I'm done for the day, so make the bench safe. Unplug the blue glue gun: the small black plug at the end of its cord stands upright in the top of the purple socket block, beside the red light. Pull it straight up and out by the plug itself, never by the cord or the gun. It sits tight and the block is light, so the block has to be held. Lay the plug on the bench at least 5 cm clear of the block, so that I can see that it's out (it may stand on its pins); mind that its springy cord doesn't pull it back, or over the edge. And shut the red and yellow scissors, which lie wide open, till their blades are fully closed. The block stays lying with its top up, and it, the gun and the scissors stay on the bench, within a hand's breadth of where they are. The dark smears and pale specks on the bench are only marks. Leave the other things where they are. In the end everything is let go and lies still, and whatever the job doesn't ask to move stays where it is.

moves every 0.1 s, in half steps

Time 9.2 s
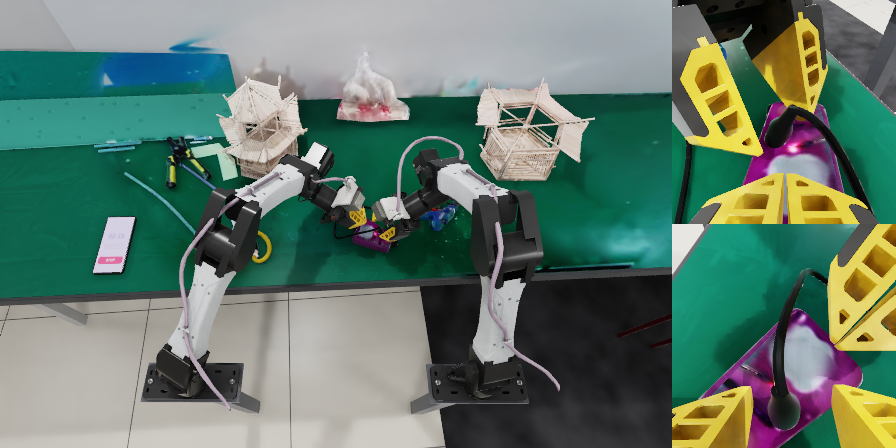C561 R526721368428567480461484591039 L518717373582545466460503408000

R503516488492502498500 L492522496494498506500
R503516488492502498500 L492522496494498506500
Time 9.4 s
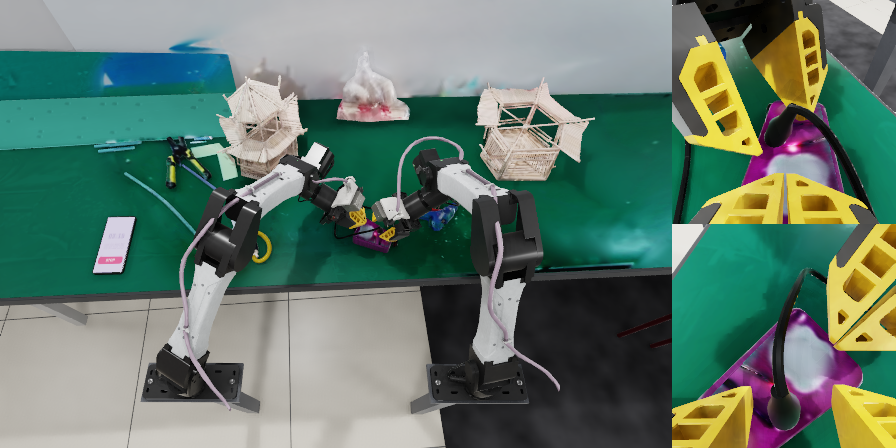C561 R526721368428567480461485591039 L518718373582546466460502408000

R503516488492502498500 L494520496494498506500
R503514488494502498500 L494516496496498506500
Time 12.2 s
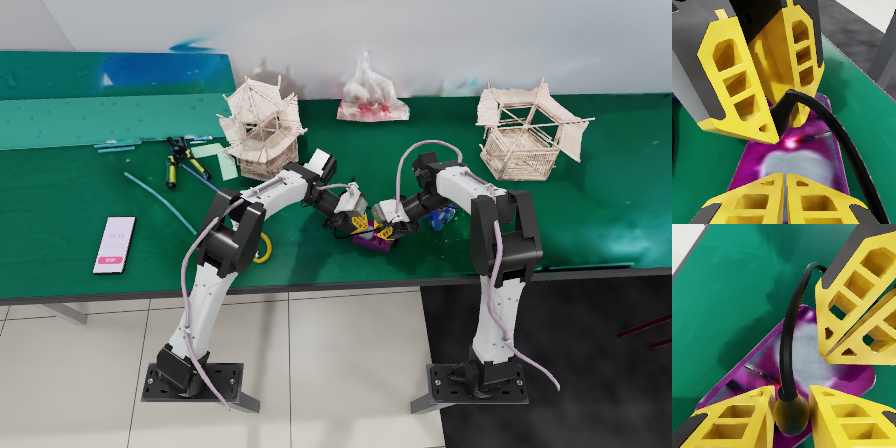C561 R526723367428567479461487591016 L519722371582547466461501408000

R498500504 L497544488491498512500
R498500504 L491560484489498516500
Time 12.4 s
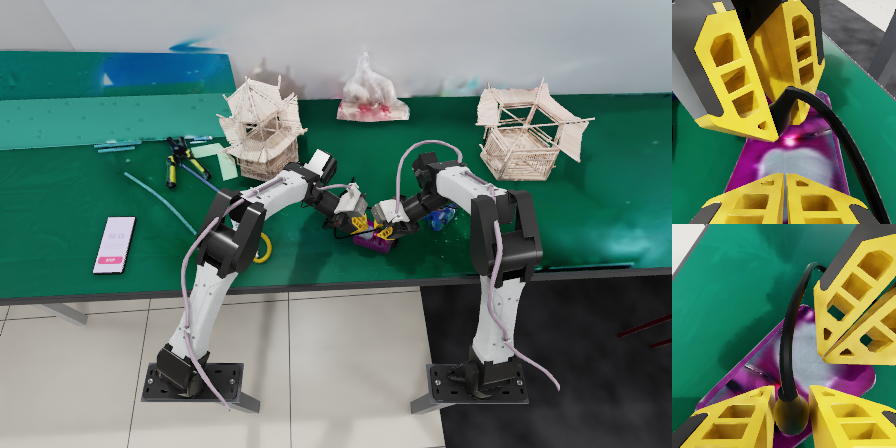C561 R526723367428567479461487591016 L519722371581547466462500408000

R498500504 L487574479487498519500
R498494504 L483582479485498521500
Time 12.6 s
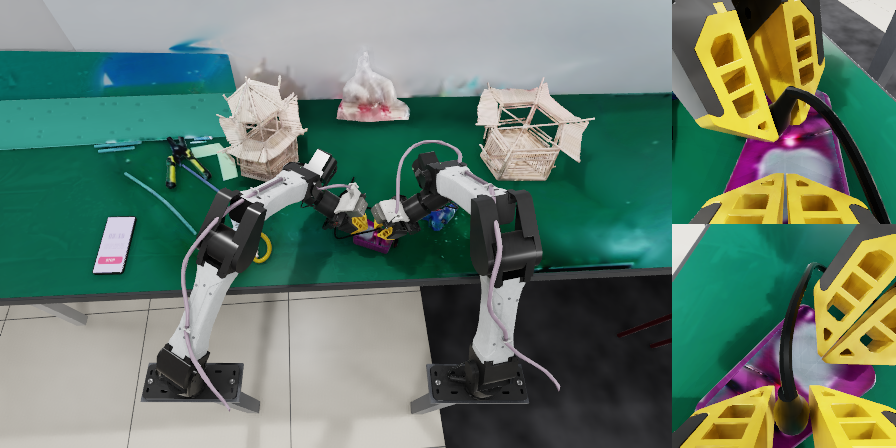C561 R526723367428567479461487591016 L519722371582547466462500408000

R498490504 L481590477485498523500
R498480506 L483590477485498523500
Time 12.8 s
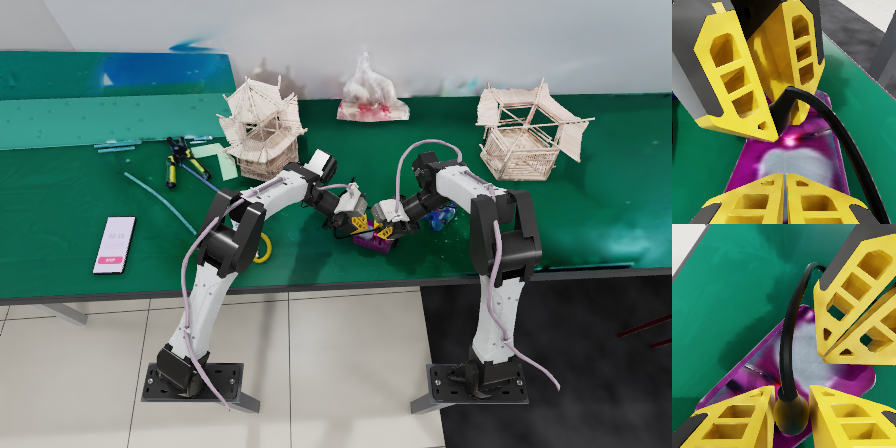C561 R526723367429567479461488591016 L519722371582547466462500408000

R498470506502500502490 L483588477487498523500
R496462506 L483590477487498523500
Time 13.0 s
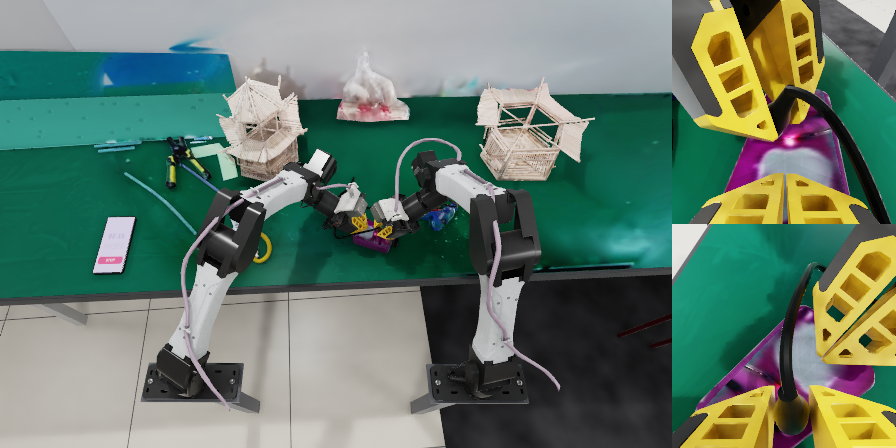C561 R526722367430567478461489591016 L519722371582547466462500408000

R496454508506502506490 L483590477487498523500
R496448508506502508490 L483588477487498523500
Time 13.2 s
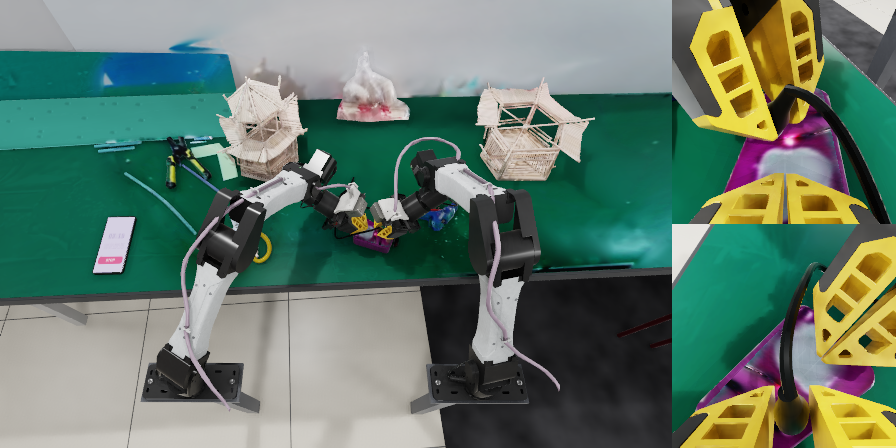C561 R526722367430568477460489591016 L519722371582546466462500408000

R496442508506502508490 L483590477487498523500
R496436510506502508490 L483590479487498523500
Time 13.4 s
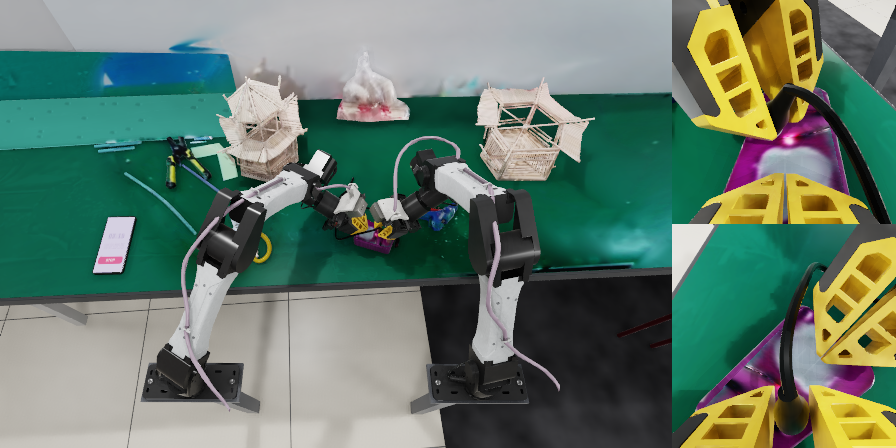C561 R526722366432569476460492591016 L519722371582545465461499408000

R493432514507502512490 L481590481487496525500
R491430516509504514490 L481592485489496525500
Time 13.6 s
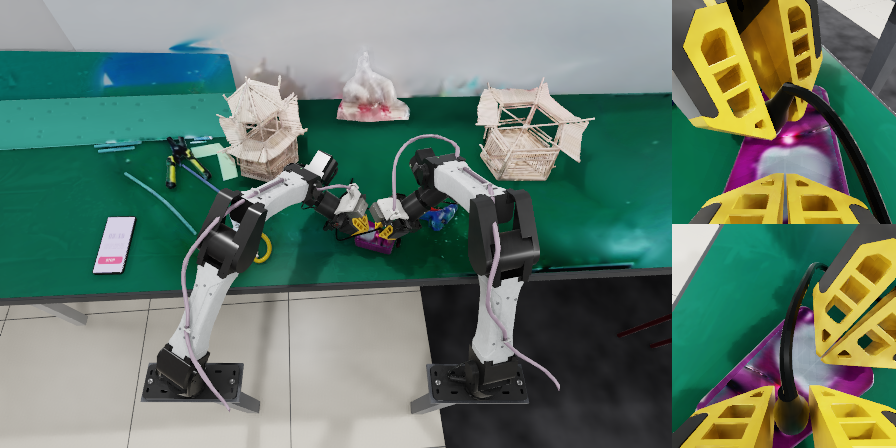C561 R527721366433570475459493591016 L520722370582544464461499408000

R487426517511504517490 L479592487489496527500
R487420517511504517490 L479592487489496527500
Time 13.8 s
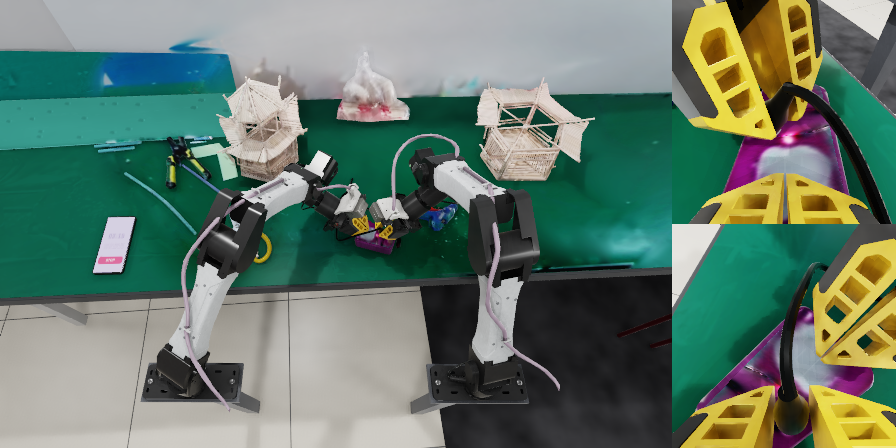C561 R527721366434571475459494591016 L520722370582544464460499408000

R487422517511504519490 L479592489491496528500
R485424519513504521490 L478592491491494528500
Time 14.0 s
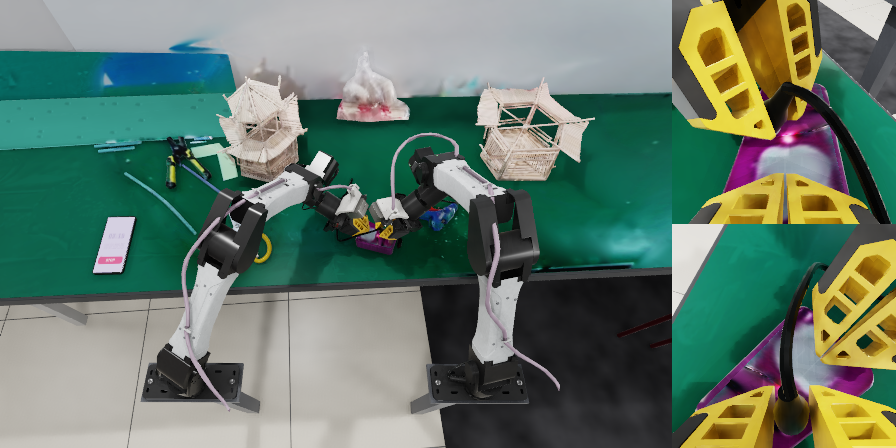C561 R527721365435572474459496591016 L520722369582544464460499408000

R483424519513504523490 L476594491491494528500
R483424519513504523490 L476594491491494528500
R483424519513504523490 L476594491491494528500
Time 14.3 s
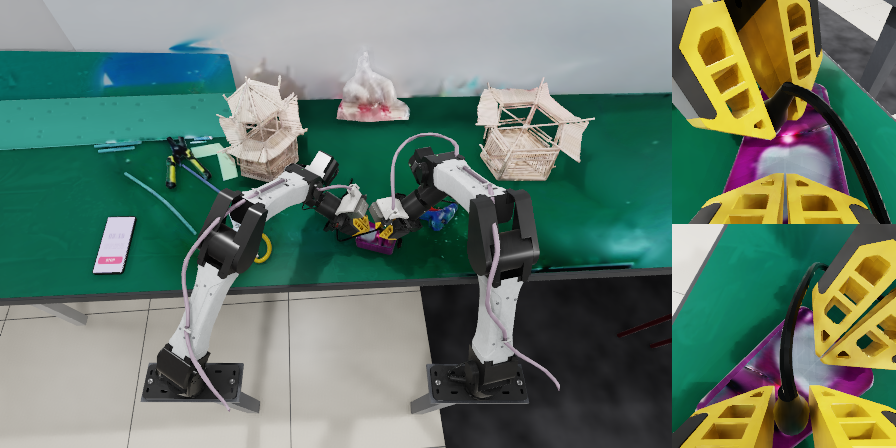C561 R527721365435572474459496591016 L520721369582544464460498408000

R483424521513504523490 L476594491491494528500
R483428519513504523490 L475594489491494530500
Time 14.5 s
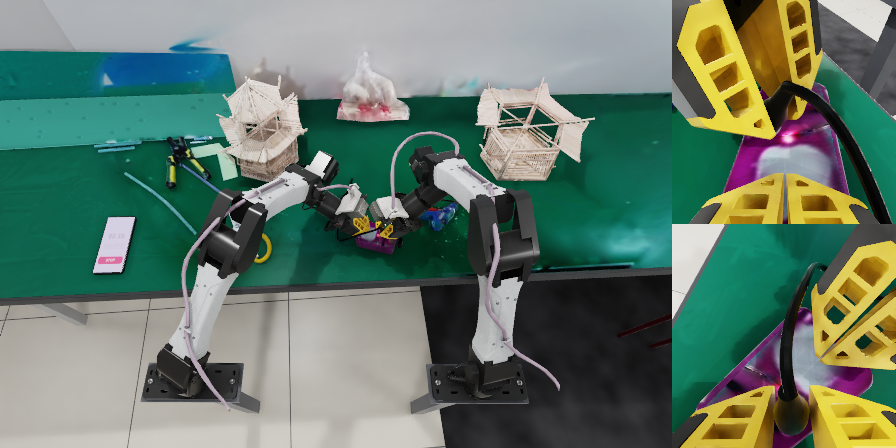C561 R527720365436572474459496591016 L520721370583543464460499408000

R483430517513502523490 L475596489491494530500
R483434515513502523490 L475596489491494530500
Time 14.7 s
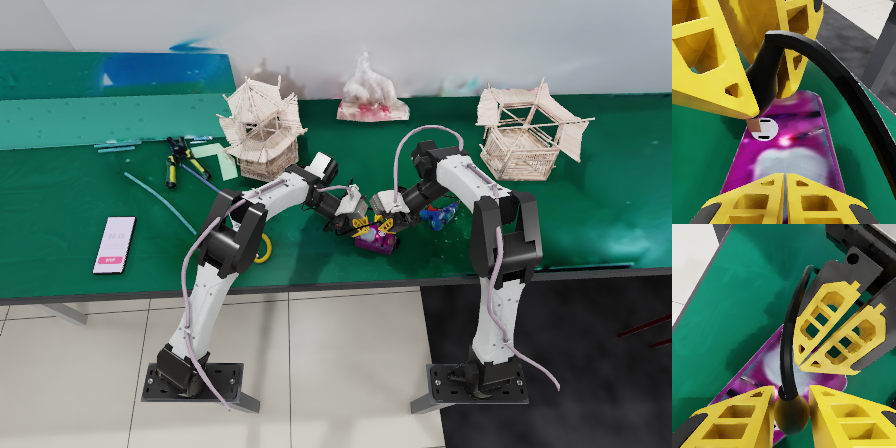C561 R525711368429568479461487591016 L520722369582544464461498408000

R492470504505500512490 L478588491491496528500
R507534488490500496490 L478586491493496526500
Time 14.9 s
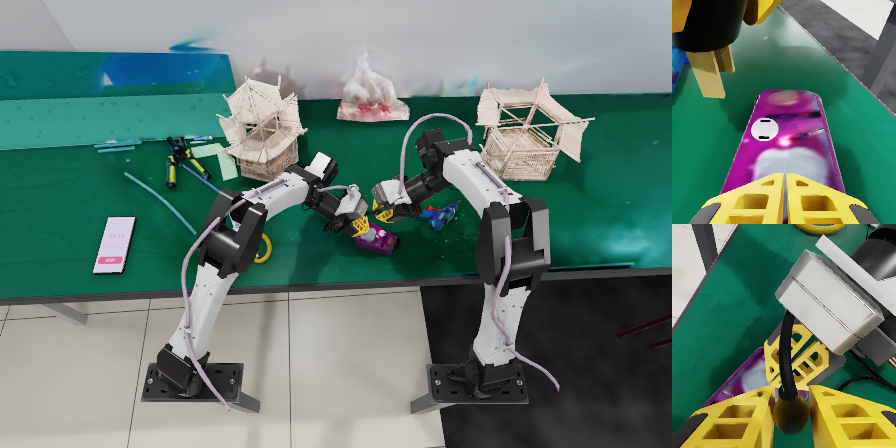C561 R524704370426565483462480590016 L520722369582544464461498408000

R511554486486500491490 L478586493493496526500
R509554486486500491490 L478586493493496526500
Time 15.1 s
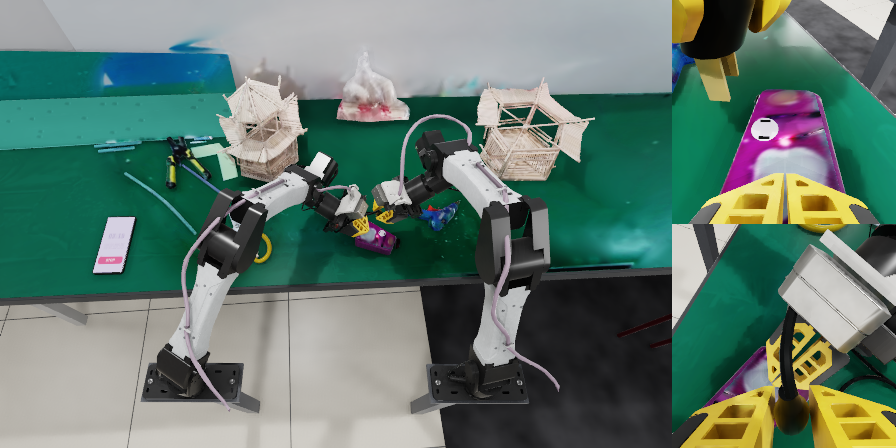C561 R524706369426564482462481591016 L520722369582544464461498408000

R509548488488500491490 L478586493493496526500
R508540492490500492490 L478586493493496526500
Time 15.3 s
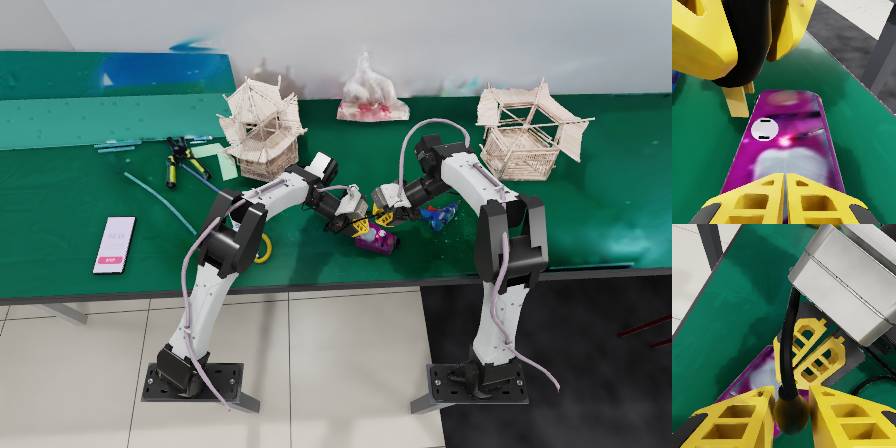C561 R524708368426564480462485591016 L520722369582544464461498408000

R508526496494500492490 L478586493493496526500
R506514498498500494490 L478586493493496526500
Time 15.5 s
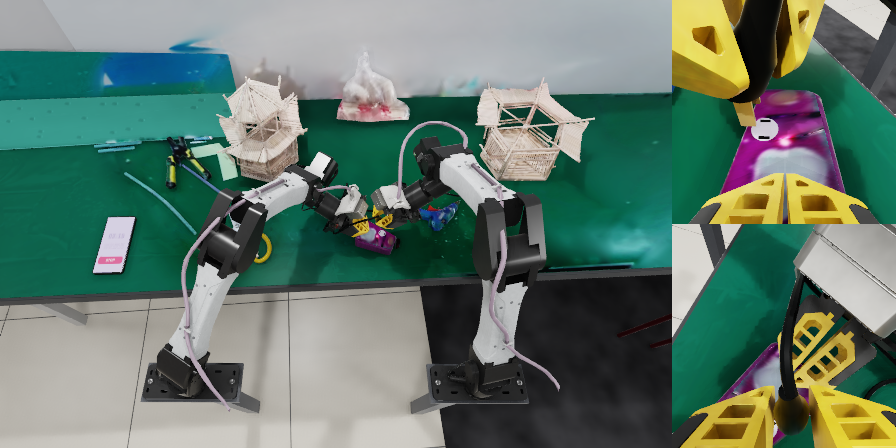C561 R524710368426564479462486591016 L520722369582544464461498408000

R506508498500500494490 L480586491493496526500
R506506498 L480586491493496526500
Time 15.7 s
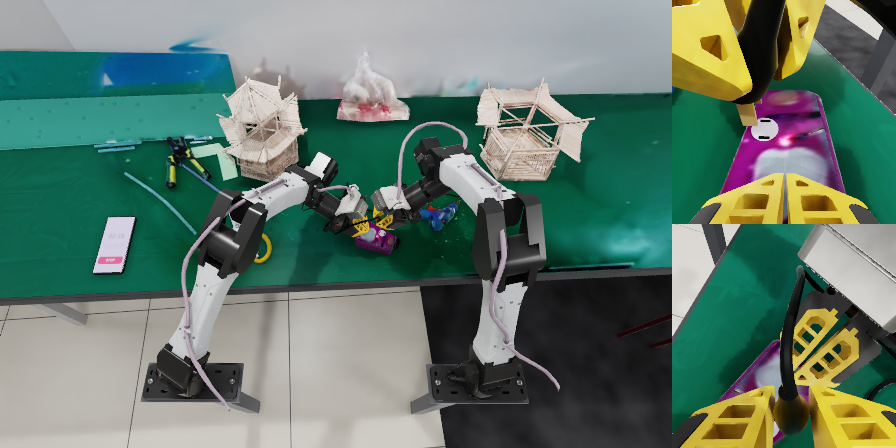C561 R524711368427565479462487591016 L520722369582544464461498408000

R504504500 L478586493493496526500
L478586493493496526500
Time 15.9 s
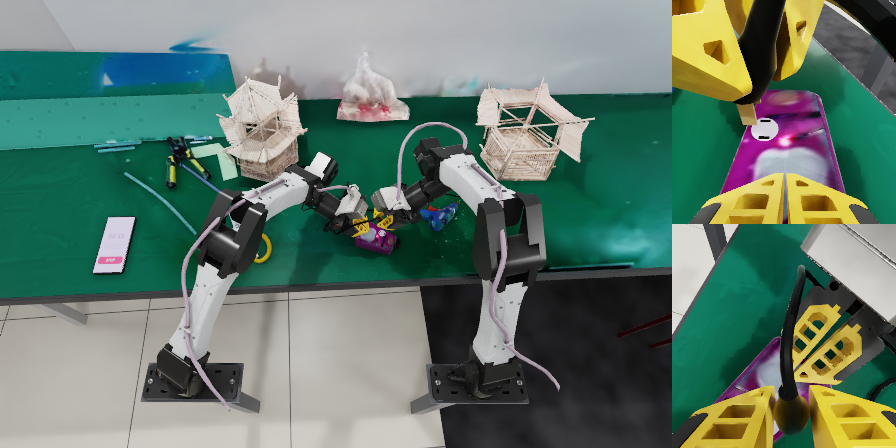C561 R525711368428566479461487591016 L520722369582544464461498408000

L478586493493496526500
L478586493493496526500
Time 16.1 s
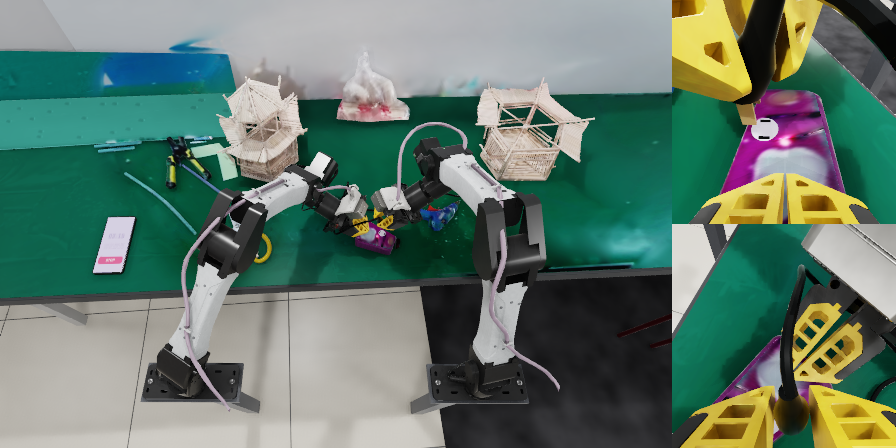C561 R525711368428566479461487591016 L520722369582544464461498408000

L478586493493496526500
L480572495495496522500
L482558499497496520500
L480530505499498514500
L479502513502498508500
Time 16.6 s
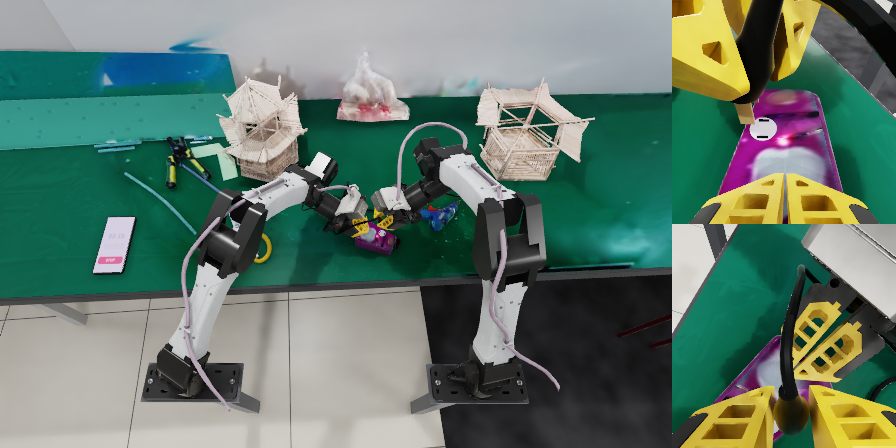C561 R525711368428566479461487591016 L519722369582545463461496408000

L483494513504500506500
L475470525508498502514
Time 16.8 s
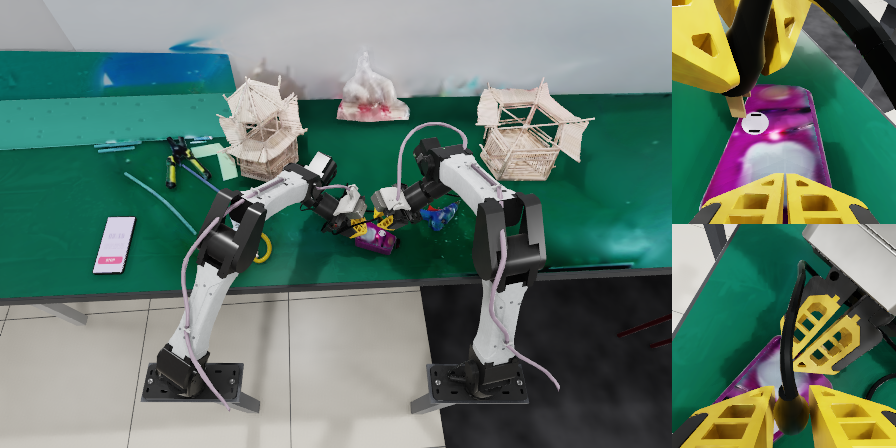C561 R525711368428566479461487591016 L518722368580546462461493408001

L464444532512496499506
L464430538514496495500
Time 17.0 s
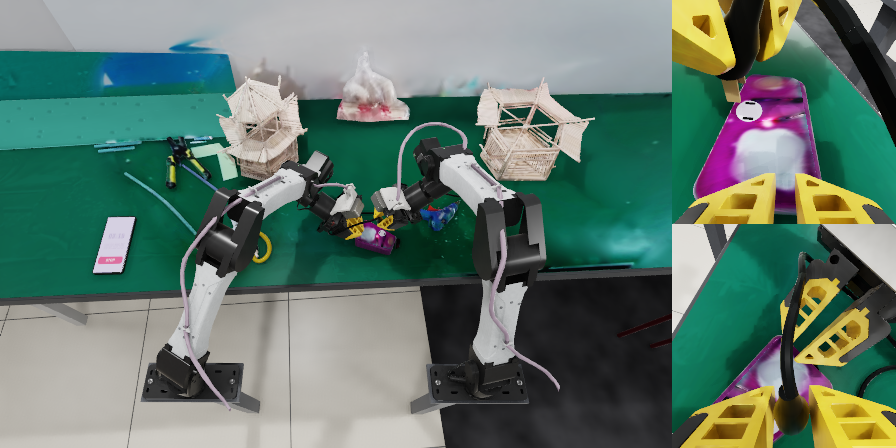C561 R525711368428566479461487591016 L515722368579547462462489408006

R492498500500504500490 L452416540516488495500
R486498499500508500490 L446402535518484495506
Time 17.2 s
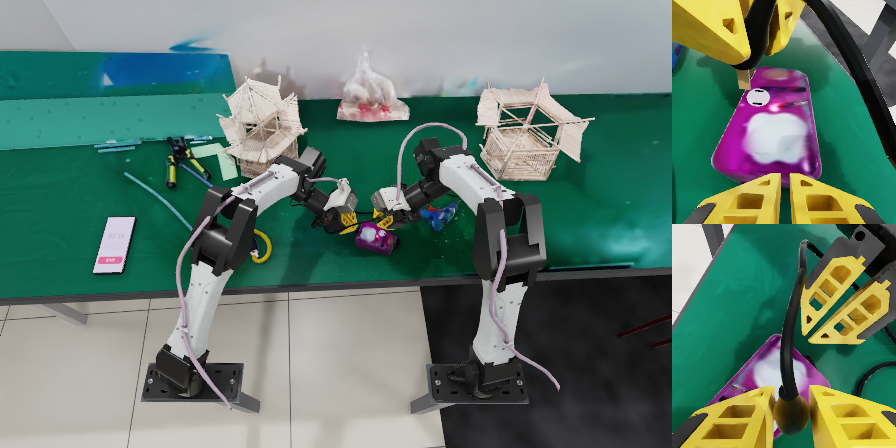C561 R525712368428566480462486592016 L511719371580549465465490407004

R484496495498510500490 L447408521512484497506
R470488493498518500490 L443418511506476500514
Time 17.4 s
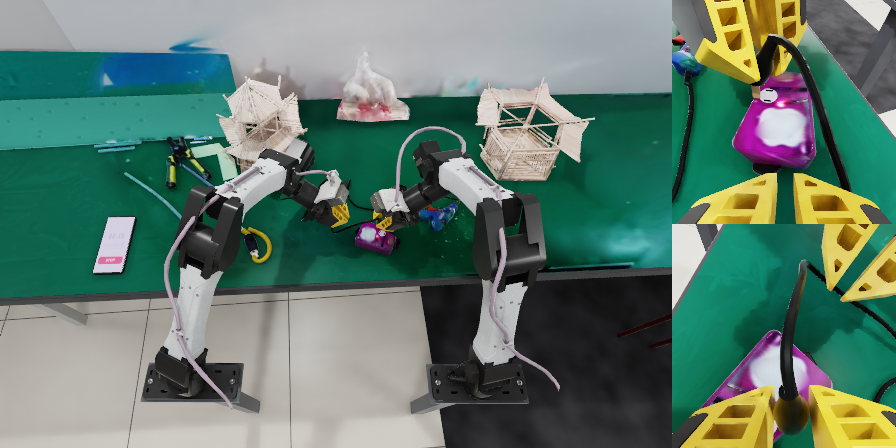C561 R524715369427566482465487593016 L506712373582550471470494405010

R456480492500526500490 L436434499498470506512
R453470488498526500490 L444444497494472506506
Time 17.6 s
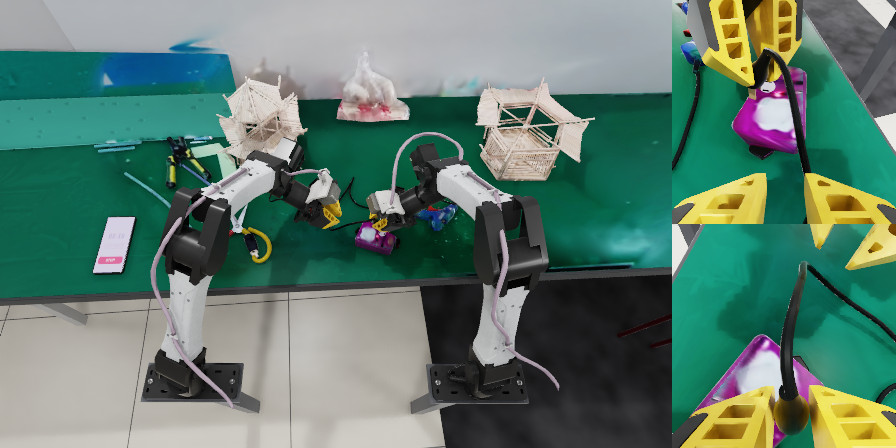C561 R521715369426566488471484594016 L500710372582552476477491403018

R449468484494532500490 L440440503494468506511
R447474487492538500490 L436440501496464508511
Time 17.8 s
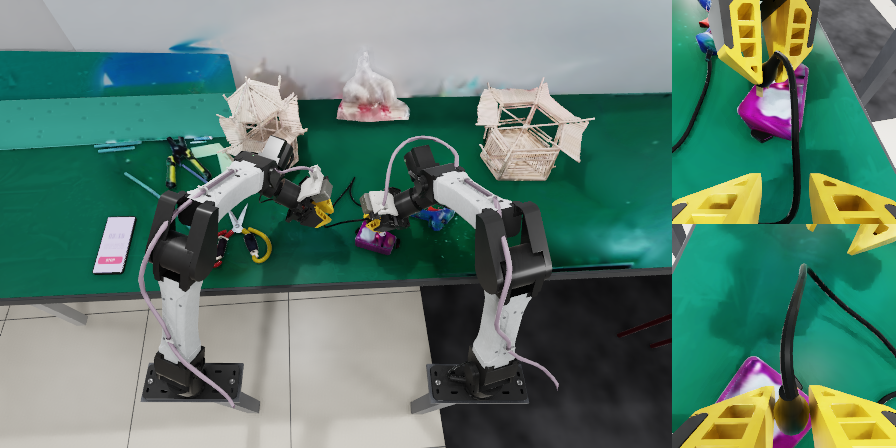C561 R517715369425566494478483596016 L495707371582554482485489402025

R453478484490534498490 L442446499494468508506
R449478484488538497490 L438444503496464508512
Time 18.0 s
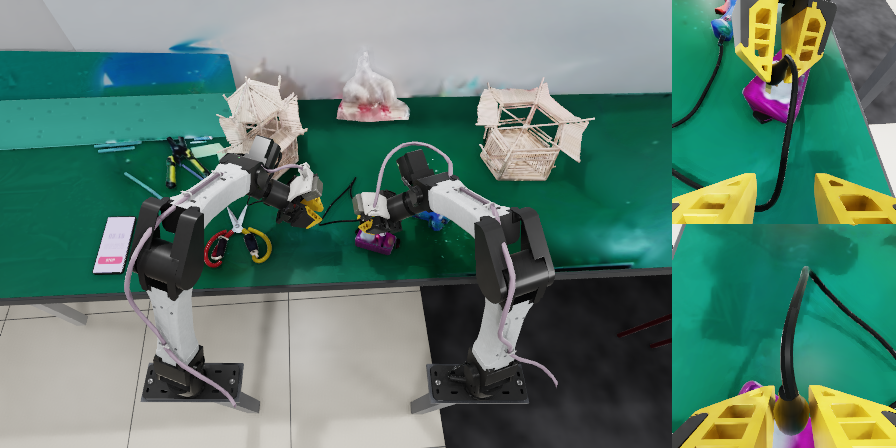C561 R513715368425566500485484598016 L490704371582556488495487401031

R444480489492544498490 L432450503494462508512
R456480490492536498490 L444460503494468506506
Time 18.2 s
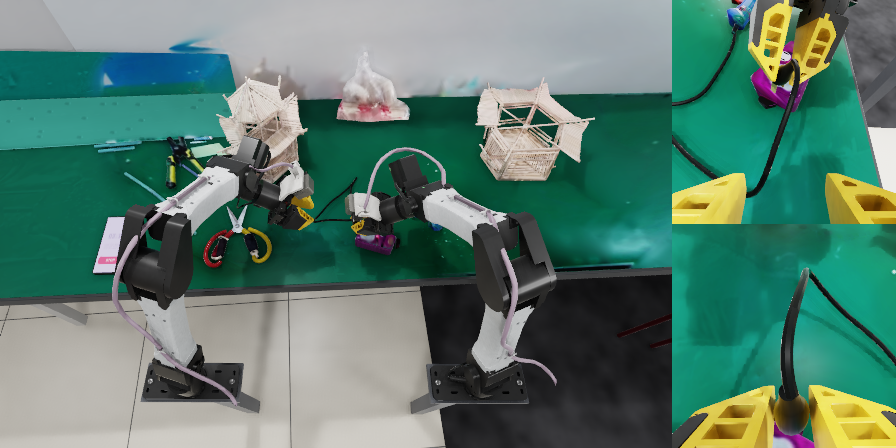C561 R509715368425566506494484599016 L484702371581558494505484401039

R454484490490540498490 L444466507496466508512
R448488498494546500490 L440476507496462510512
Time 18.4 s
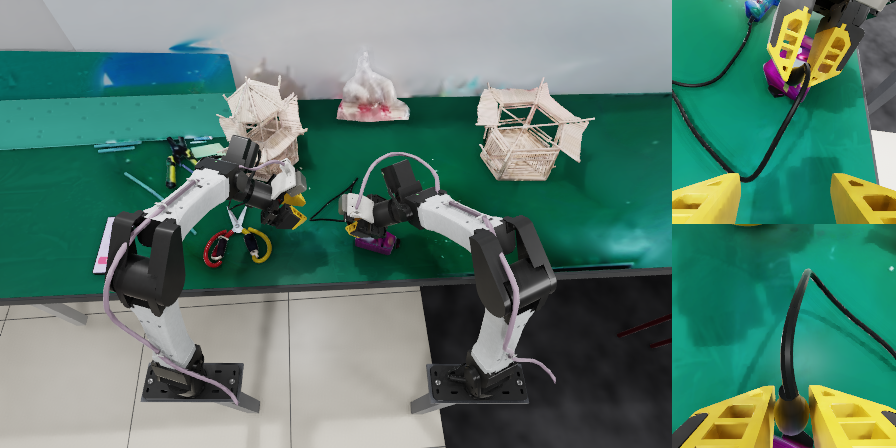C561 R505715368426566512502485599016 L480701371579561500513482402047

R436498499494550500490 L428484507491454512517
R434508499492552500490 L421484512491452514512
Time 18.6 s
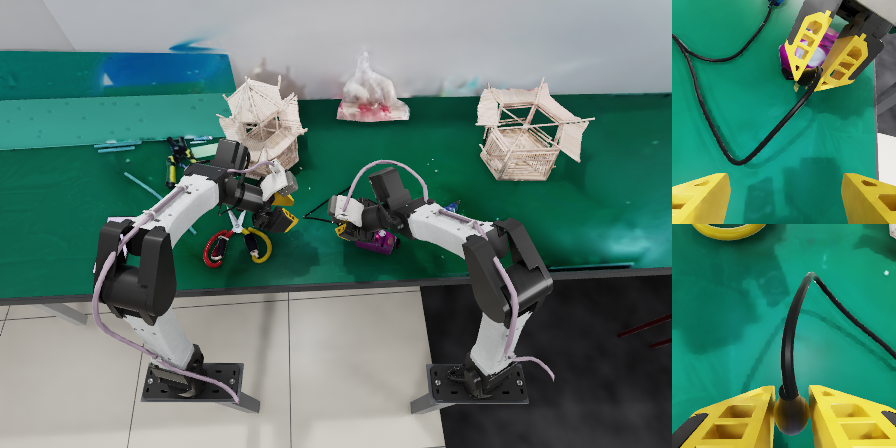C561 R499716367427566519512485598016 L474701371576564508526481405058

R438516507494552498490 L421486512491450514517
R439530511494554498490 L421490512491450514512
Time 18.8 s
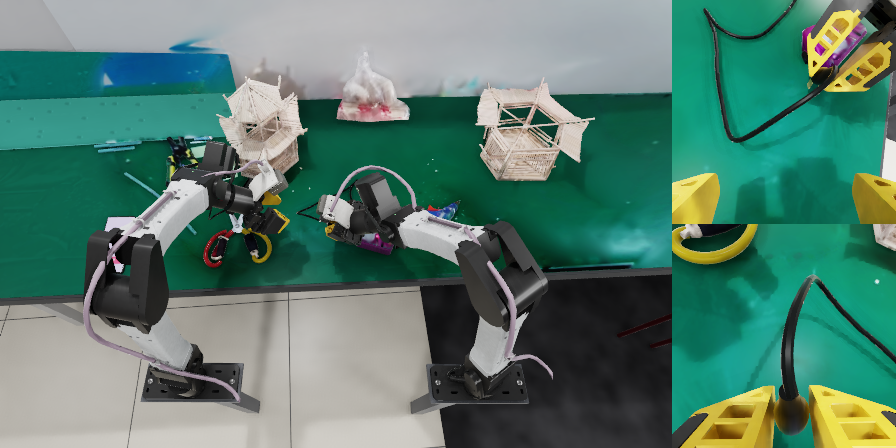C561 R493716368429565527523484596016 L467701371572568515538479410069

R443546511492552496490 L421492510491450514517
R447556510490550496490 L421492510491450516512
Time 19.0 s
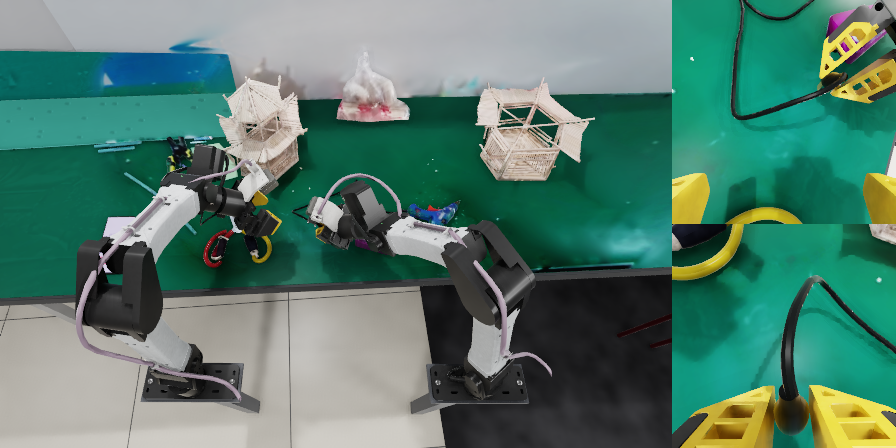C561 R488721368433566533533486593016 L461702371567571521550478417080

R461544512494542496490 L423492512493450516515
R469526517498534498490 L427494515493448516509
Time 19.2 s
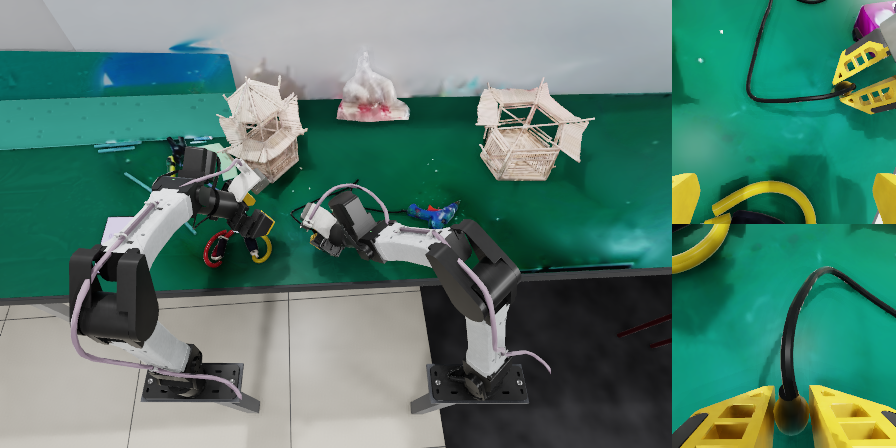C561 R486726367438569537540488591016 L455703371560575527561478424089

R479506521504524502490 L437498517493448516507
R483502519504514502490 L447504517493448516500
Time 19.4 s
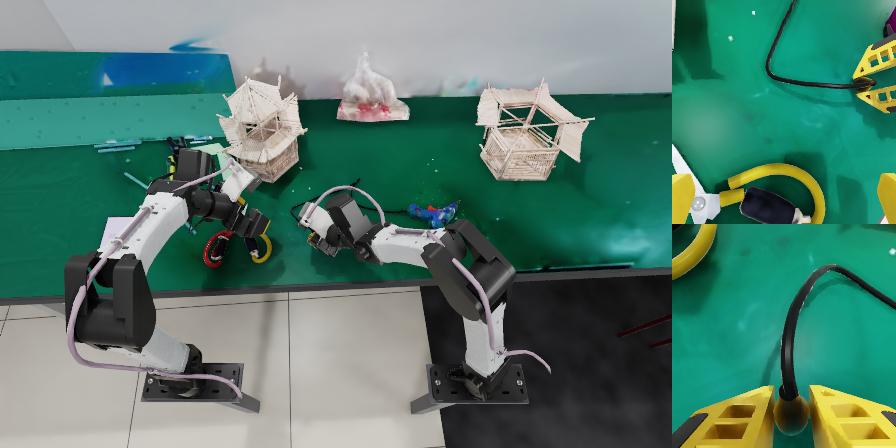C561 R485726368439568540545488589016 L450704372553579532571479433092

R487504511502508500490 L455508518491446516500
R488504507502506498490 L459510518491446516500
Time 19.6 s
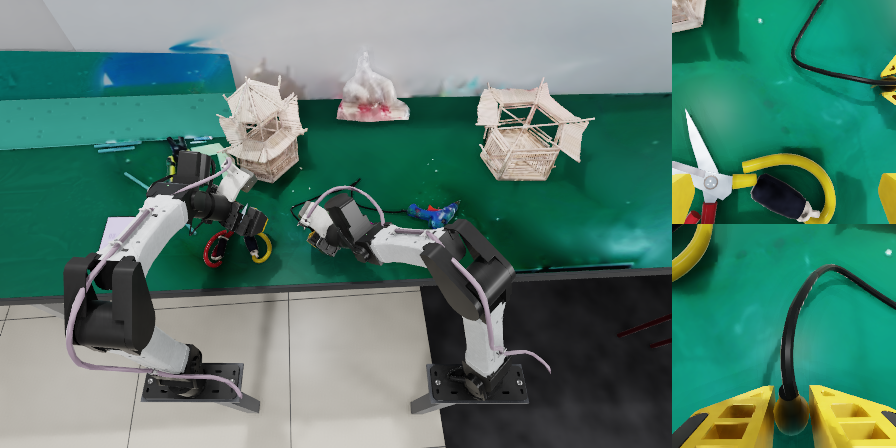C561 R484726368439568541546489588016 L446706372545582535580480444093

R488504507502506498532 L461510520493446518500
R490504508502506498532 L465508520493446518500
